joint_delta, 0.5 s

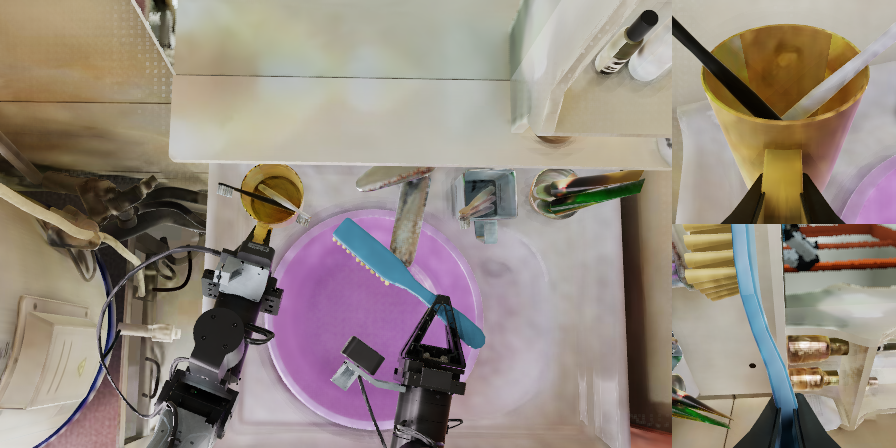R joints 43 72 37 36 53 -88, 345 -110 280, 99 -17 1, -2 -5 100, 7. L joints -20 98 40 40 -6 1, 444 109 129, 93 -22 -30, -25 -97 -6, 15. Camera 290 -2 1139, 17 1 -99, 1 -100 -1

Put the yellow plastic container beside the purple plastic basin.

R500500500500500500493 L504601507581508504485
